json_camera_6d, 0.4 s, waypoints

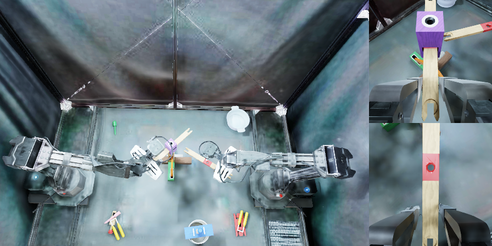R 152 199 1090, -21 35 91, 53 -74 40, 22. L -111 147 1049, 43 -8 90, 69 67 -27, 21. Camera 1228, 3 -43 -90
{"right": {"position": [0.152, 0.199, 1.090], "rotation": [-0.821, -0.570, 0.034, 0.533, -0.743, 0.404], "gripper": 0.022}, "left": {"position": [-0.111, 0.147, 1.049], "rotation": [0.574, -0.742, -0.346, 0.695, 0.665, -0.274], "gripper": 0.021}}

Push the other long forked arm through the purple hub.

{"right": {"position": [0.106, 0.224, 1.012], "rotation": [-0.691, -0.721, 0.044, 0.692, -0.643, 0.329], "gripper": 0.000}, "left": {"position": [-0.111, 0.147, 1.049], "rotation": [0.574, -0.742, -0.346, 0.695, 0.665, -0.274], "gripper": 0.000}}
